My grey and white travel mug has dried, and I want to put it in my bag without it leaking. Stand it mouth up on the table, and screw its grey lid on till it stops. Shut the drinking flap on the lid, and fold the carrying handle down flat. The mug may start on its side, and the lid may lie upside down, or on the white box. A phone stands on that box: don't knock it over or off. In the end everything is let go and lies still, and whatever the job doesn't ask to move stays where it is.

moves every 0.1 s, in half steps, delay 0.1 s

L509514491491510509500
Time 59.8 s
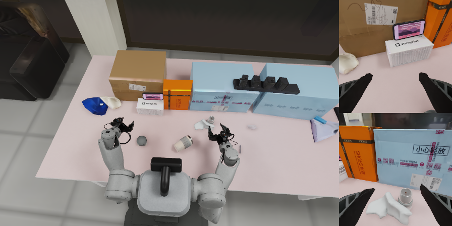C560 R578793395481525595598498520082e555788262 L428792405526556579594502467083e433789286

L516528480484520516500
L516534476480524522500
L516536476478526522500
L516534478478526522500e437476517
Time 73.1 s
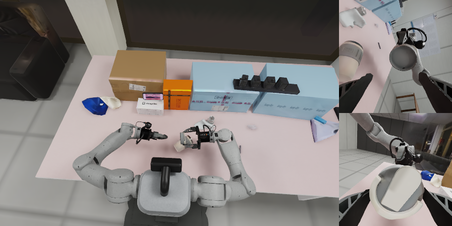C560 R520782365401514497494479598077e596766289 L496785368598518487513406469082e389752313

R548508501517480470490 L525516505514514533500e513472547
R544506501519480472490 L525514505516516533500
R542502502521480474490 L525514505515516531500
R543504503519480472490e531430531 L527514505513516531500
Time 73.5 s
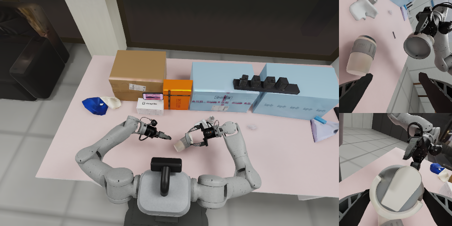C560 R530784365407535486475469592077e601757296 L500791368588543480532415459082e392748322

R542506502519480470490 L526514503513514531500e524456560
R542506502519480470490 L527514505516516533500
R540504500519480470490 L523514506516516535500
R540504500519480470490 L525512507514516533500
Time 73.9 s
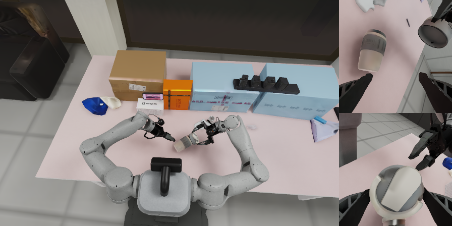C560 R538785365420556480455465582077e606744301 L505796368573564476546428448082e398741333

R540504498519478472490 L523514508514516533500
R540504500519478472490 L523516510516516535500
R542504500519478470490 L523516508516516535500
R540502500519480470490 L523516506514516533500
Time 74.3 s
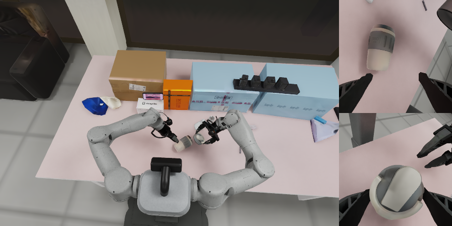C560 R547787365437574478436466569077e609733303 L509800369553581475555445437082e409730345

R540502500519480472490 L523516508514516533500
R540502500519478472490 L523516510514516535500e597430540
R540504500517478472490 L525518507516516535500
R540502500517478472490 L525518509516516535500
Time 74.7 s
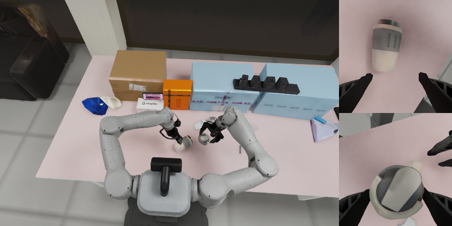C560 R556788365457588481420473554077e610727303 L514805369529593478559465427082e426718353

R542504500519480472490 L525520505514516535500e626434511
R542504500519480472490 L523520510516516535500
R536502498517480474490 L521516510513514531500
R532502499514482478490 L517512508511512523500e614452476
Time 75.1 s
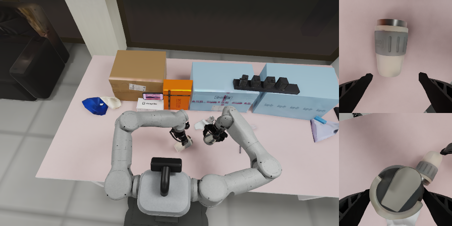C560 R565789365479597489409485539077e611723301 L518810370504599484557485419082e449707355

R526502499510486483490 L513508511510510519500
R514502499505494491490e503482494 L505502510507504511500
R512500499505494493490e503480494 L505502506505502508500
R518500500507492489490 L503502506503502506500e533490486
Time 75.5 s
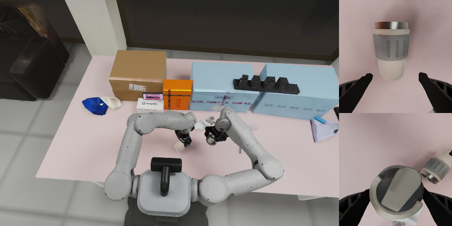C560 R570790365490599494405492531077e612721299 L520811371493599489554495416082e465701351

R514500499505494491490 L506502501503504506500
R510502499503494494490 L503502508505504506500
R512502499503494494490 L504502504
R510502499503494494490 L502500504502502504500
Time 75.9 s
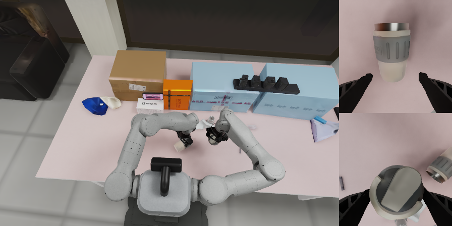C560 R572790365496600497404496527077e612720298 L521812371490599490553497415082e470700349

R510502499505496493490e501484494 L502500504503502506500e529492485
R508502497504496496490e501480494
R506498497 L500498504
hold
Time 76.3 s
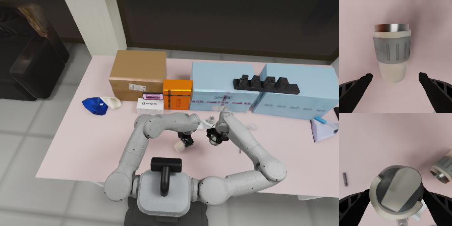C560 R574791365500600500403500524077e613717296 L522813371487599492551500414082e474700347

hold
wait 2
L498530498
L494556497500498500500
L489564491
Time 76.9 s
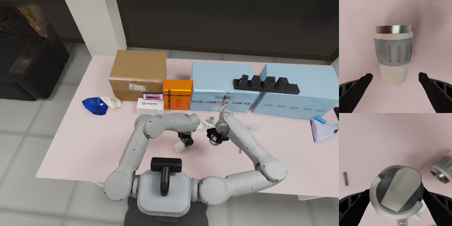C560 R575790365500600500403500524077e613717296 L522816372487599492552500415082e475701347

L493536495
L495528494
L498530498500498500500
L495534494
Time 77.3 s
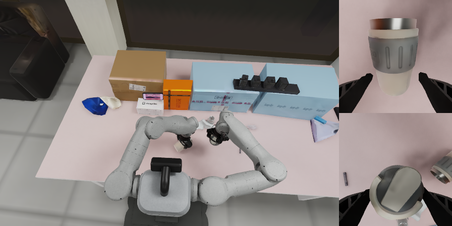C560 R575790365500600500403500524077e613717296 L521822371487599492553500415082e475706348

L497528494
L498518496
L498514498
L498514498
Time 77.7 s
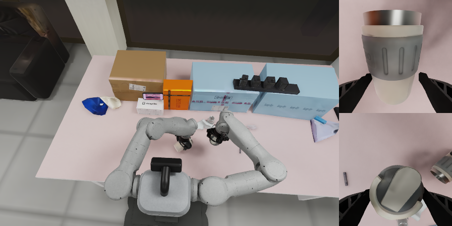C560 R575790365500600500403500524077e613717296 L520828370487599491553500415082e476710349

L498516498
L498514498e494516505
L498514498
L500514496
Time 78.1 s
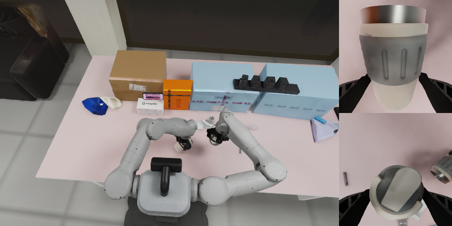C560 R575790365500600500403500524077e613717296 L519830370487599492553500415082e475712349

L500510498
L500506498
hold
hold
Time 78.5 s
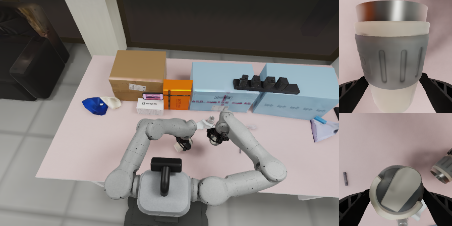C560 R575790365500600500403500524077e613717296 L519831370487599492553500415082e475713349

hold
L498502500500500500460
L498502500500500500460
L500500500500500500460
L500500500500500500460
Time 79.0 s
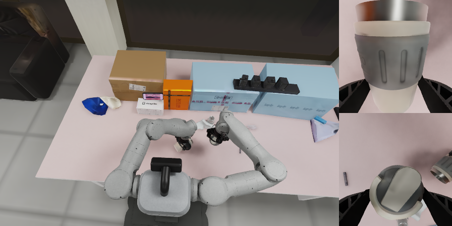C560 R575790365500600500403500524077e613717296 L519832370487599492553500415070e475713349

L500500500500500500460
R476502505500502500490 L498472500507502487490
R453502509500504500490 L498444502513506472490
R435504509500504500490 L487442509516506466490
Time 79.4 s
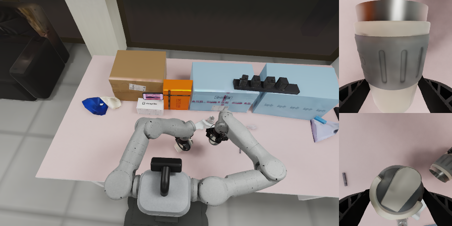C560 R573790365500600501403500525077e613717297 L520831369491599493553499415070e473711350

R435504509 L481464514516504466490
R435504509498502500490 L477484509513504466490
R435504509498504500490e477478549 L477492509514504466490e403494512
R435504511500504500490e473472549 L475496507514504466490e402506508
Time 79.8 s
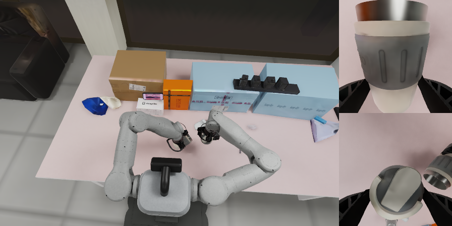C560 R559791368500600500404500528077e609716307 L517824372519598507547497412070e454700353

R439504513500504500490 L478498502512504464490
R439504511500504500490 L476498505512504464490
R437504511500504500490 L474500505513504466490
R435504511500504500490 L474500505513504466490
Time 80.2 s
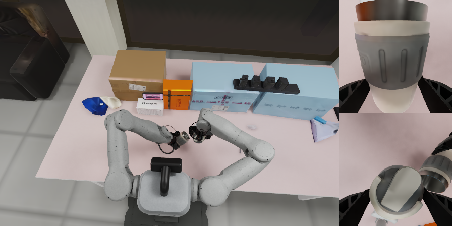C560 R546792370500600500405500531077e603712317 L514823374544588516542495410070e437702354

R435502513500504500490e459474549 L476502505513504466490
R435502511500504500490e455470547 L477502507514502466490e428546490
R441502512500504498490 L476502505514502466490e432552487
R439504513500504500490 L474504505512502464490
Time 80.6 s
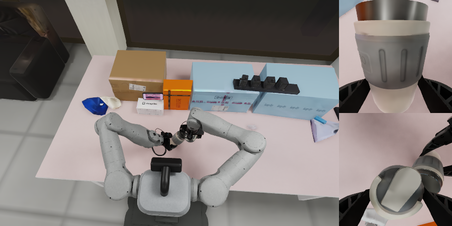C560 R533792372500600500406500534077e595708327 L510822375566572523537496407070e424709352

R435504513500504500490 L475504509513504466490
R433502511e446484540 L473506511514504466490
R435502511500504500490e444480538 L475504511514504466490
R441502514 L473510507513502468490
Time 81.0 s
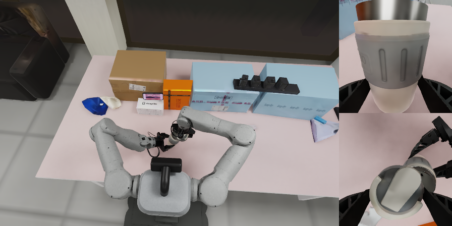C560 R519793374499600500407500537077e585707335 L507821376583549526532497405069e415720349

R437502513 L477512509513502470490e469576475
R439504511500502500490 L485518506509502475490e473576473
R441504510 L487518507508500477490
R453512509500504500490e454494521 L494524503506500483490
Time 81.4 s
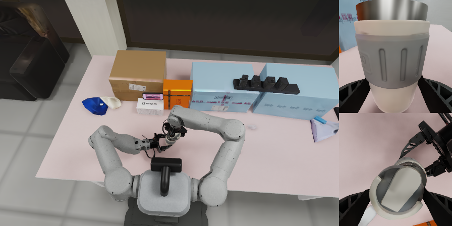C560 R507794376500600500408500538077e575705341 L503823378592528527529499404069e410734345

R460518506e460494516 L498528502505502487490e495562474
R482514504 L504516500503502494490e485546473
R490516501 L497516506502496496490
R494522501 L498514504
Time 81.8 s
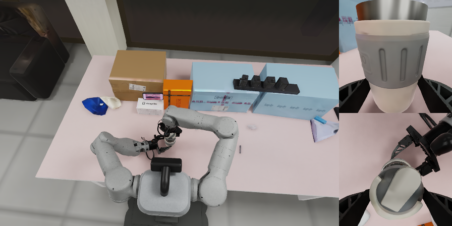C560 R501796377500600501408500539077e568705344 L502827377594521527527500404069e409744341

R496522500 L502512504
R498518500 L504502504e486522479
R498516500500502500490e490494503 L502498504e479522476
R498514500e490494503 L495498507
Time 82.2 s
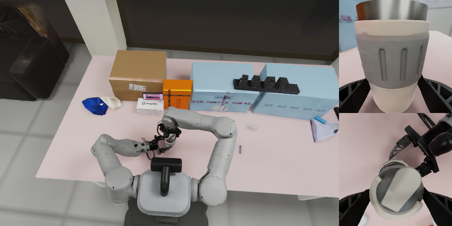C560 R500800377500600500408500540077e567707344 L503829377594520527527500404069e408747339

R502510502 L498498504
R500510502
R500512500 Le488514483
R498514500 Le486516479
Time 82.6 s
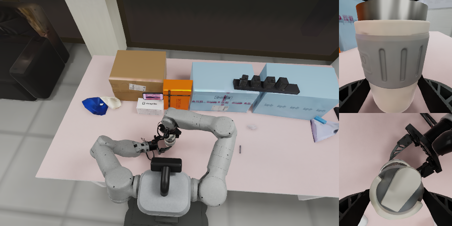C560 R500802377500600500408500540077e566706345 L503829377594520527528500404069e407748337

R498510500 L496500502
R498506500
hold
hold
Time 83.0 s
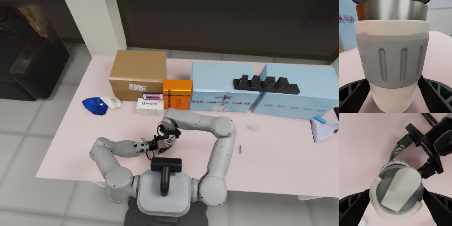C560 R500804377500600500408500540077e566707345 L502829378594519528528499404069e406750336

hold
hold
hold
hold
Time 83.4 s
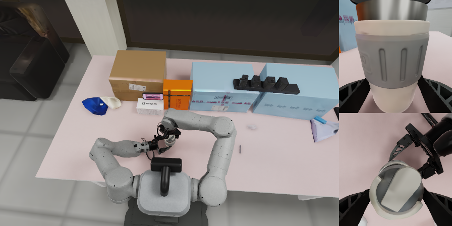C560 R500804377500600500408500540077e566707345 L502829378594520528528499404069e405750335

hold
R502500498
R502502496
R502508496
R502512500
R502514498
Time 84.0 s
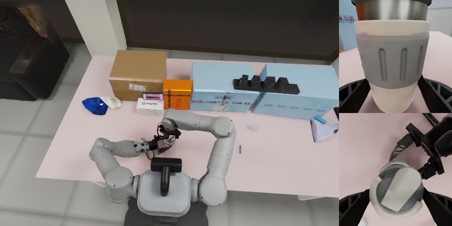C560 R500804377500600501408500540077e566707345 L502829378594520528528500404069e405750335

R500510498
R500508498
R500508500
R500504500
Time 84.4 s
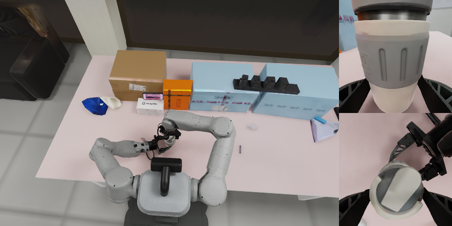C560 R500807377500600501408500540077e566709345 L502829378594520528528500404069e405750335

hold
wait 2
R500502500500516500490
R498504500500532500490
R498506498500538500490
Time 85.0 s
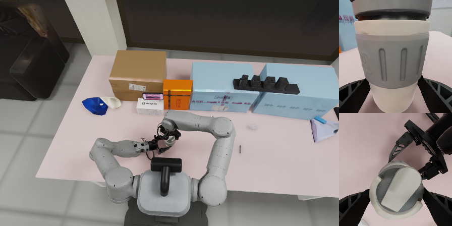C560 R500807377500600501410500545077e566709345 L502829378594520528528500404069e405750335

R500504498500540500490
R498502498498544502490
R500500498498548502490
R500500500500556502490
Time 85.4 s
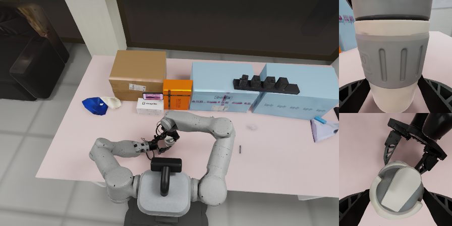C560 R500808377500600500431500573077e566712346 L502829378594520528528500404069e405750335

R500500500500562500490e514532499
R500500498500564500490e514538497
R498502498498566502490
R498502498498566502490
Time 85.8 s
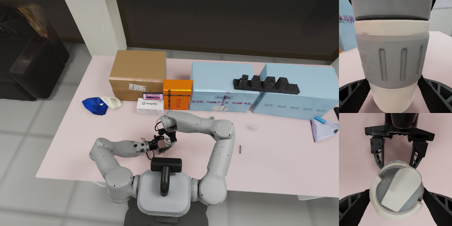C560 R500808377501600501471500596077e568716345 L502829378594520528528500404069e405750335

R500500498500566502490
R500500498500558500490
R508502499502560496490e446388502
R512502499502562496490e456414499
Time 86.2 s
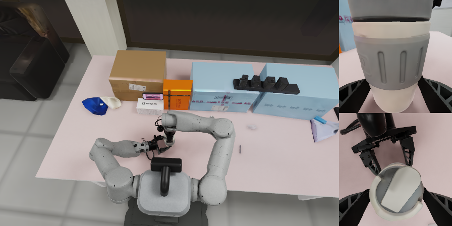C560 R499808377498600500507500600077e566711345 L502829378594519528528500404069e405750335

R514502501500562496490e466438498
R516502498499558494490e475460497
R514502499500550496490e482474498
R510502497500538496490
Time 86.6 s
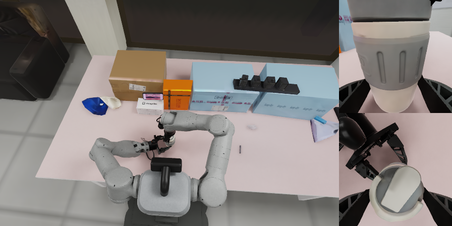C560 R499808377499600500539500592077e561702345 L502829378594520528528500404069e405750335

R506502497500530498490
R504502498500524498490
R506502499500518498490e467462493
R504502500500508500490e471468495
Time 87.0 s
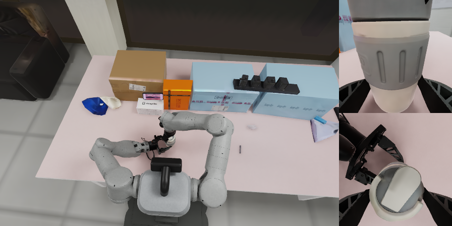C560 R499808377500600501561500579077e558698345 L503829378594520527528500404069e405750335

R506502499
R506502499
R506502499
R506502499
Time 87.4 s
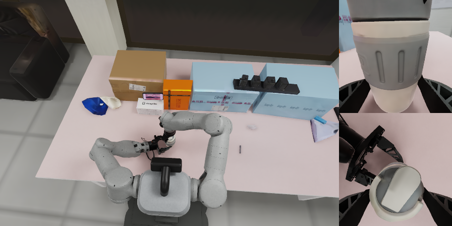C560 R500808377499600501563500578077e555694344 L503829377594520527528500404069e405750335

R506502499
R506502499
R504502500
R504502498
R504502498
R504502500
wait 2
R502502498498500498514 L498498502502500500514
R502502498498500498506 L498498502502500500514
R500502498500500498505 L500500500500500500512
R490496501 L505504491
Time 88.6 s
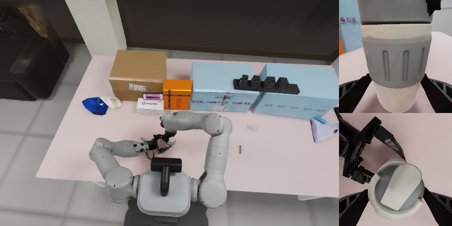C560 R501809377501600500563500577081e555695344 L502829379594519529529500404081e405750335

R492496501 L505502489
R492496501 L505502491
R496498500 L503502494
R498468500 L481498490
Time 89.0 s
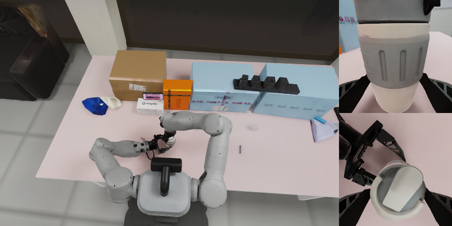C560 R500809377501600500563500578081e555694344 L502829378594519528529500404082e405750335

R498438500 L458494486
R498446504 L459494492
R520456500e499448474 L457490493e464498468
R544454495e510438465 L450484485e455496459
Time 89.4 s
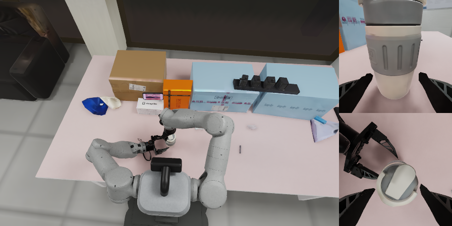C560 R500799376500600500563500578082e556688342 L496828376594520527528500404082e401748332

R543462505 L455492493
R548476501 L461488490
R554484494 L465478490
R554484496e513464470 L461480492
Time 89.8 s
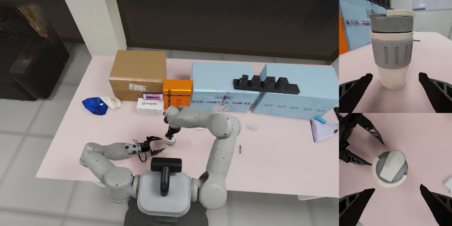C560 R509793376500600501563499578082e559680336 L488825373594519527528499404082e394747327

R532492495e485460475 L475488497e479498474
R534492500 L482488498e481502474
R532492499 L481488496
R528492499e494476483 L481490494
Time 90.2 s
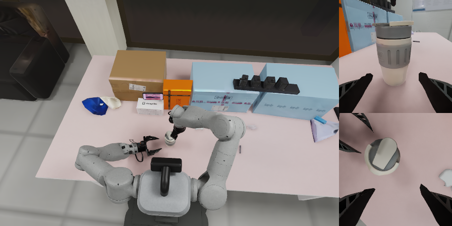C560 R515791376500600500563500578082e560676333 L484823373594519527528500404082e390745323

R524494497e482472482 L485490496
R524496499 L490490499
R518496500 L492492499
R514498499e485484490 L492492499e492504485
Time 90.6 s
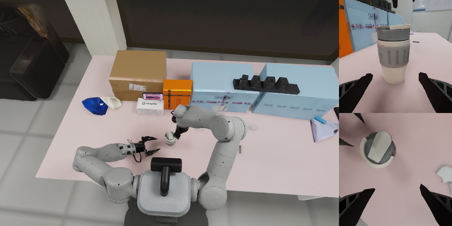C560 R519789376500600500563500578082e559671329 L481821371594519528528500404082e388743320

R514498499e479480488 L492494499e492504483
R518496498 L490494499
R516496498 L492496497
R510498499 L496496498
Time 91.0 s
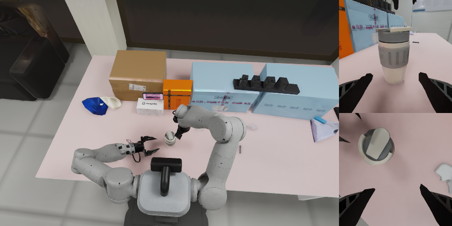C560 R522788375500600500563500578082e557669328 L479820371594519528528500404082e387743318

R504500500e490494497
Re488494497
R504502500
hold
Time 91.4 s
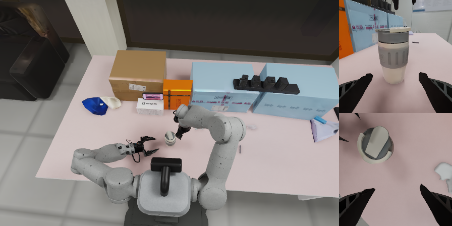C560 R522788375500600500563499578082e556668327 L479820371594519528528500404082e386743318

hold
hold
hold
hold
hold
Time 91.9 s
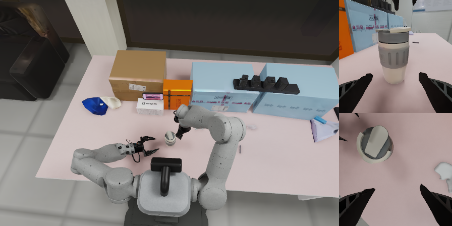C560 R523788375500600500563500578082e556668327 L479820371594519528528500404082e386743318

hold
hold
hold
hold
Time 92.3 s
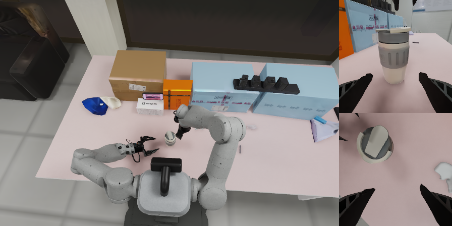C560 R523788375500600500563500578082e556668327 L479819371594519528528500404082e386743318

hold
hold
hold
hold
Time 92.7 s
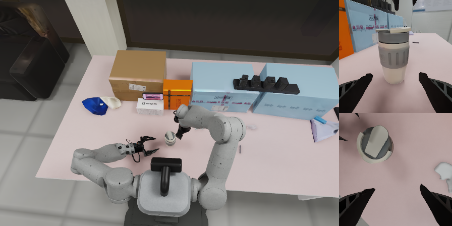C560 R523788375500600500563500578082e556668327 L479819371594519528528500404082e386743318

hold
hold
hold
hold
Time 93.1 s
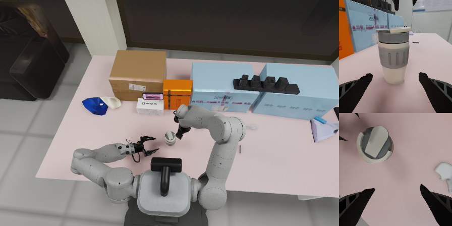C560 R523788375500600500563500578082e556668327 L479819371594519528528500404082e386743318

done
